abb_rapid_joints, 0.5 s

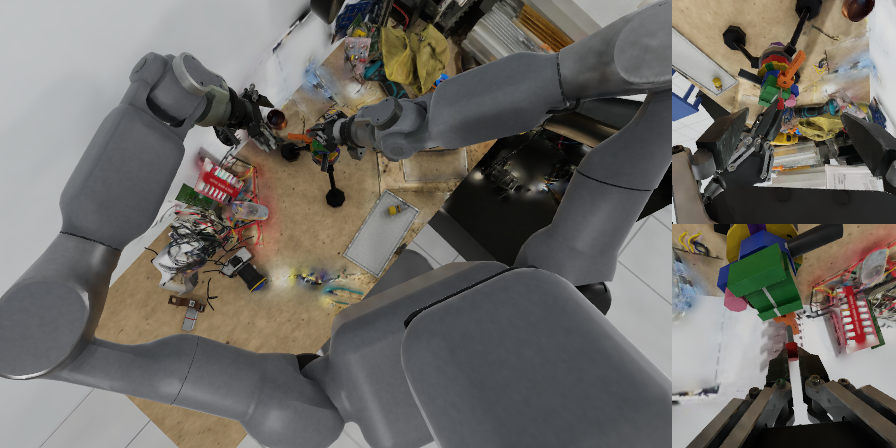R joints -111 -65 66 117 -49 2 -17, 494 26 272, 49 46 -74, -68 73 0, 11. L joints -62 -52 96 -87 121 -23 -61, 514 90 336, 1 -44 -90, 100 -4 3, 87. Camera 172 95 1094, 11 -5 -99, -39 -92 0
T_ROB_R: MoveAbsJ [-111.0,-64.5,66.4,117.5,-49.0,2.2,-17.3], vmax, fine, tool0;
T_ROB_R: g_MoveTo 11.2;
T_ROB_L: MoveAbsJ [-61.8,-52.4,95.8,-87.4,120.5,-22.8,-60.9], vmax, fine, tool0;
T_ROB_L: g_MoveTo 87.0;

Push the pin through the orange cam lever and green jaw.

T_ROB_R: MoveAbsJ [-112.8,-65.3,65.4,116.5,-52.1,0.0,-17.1], vmax, fine, tool0;
T_ROB_R: g_MoveTo 0.0;
T_ROB_L: g_MoveTo 88.2;
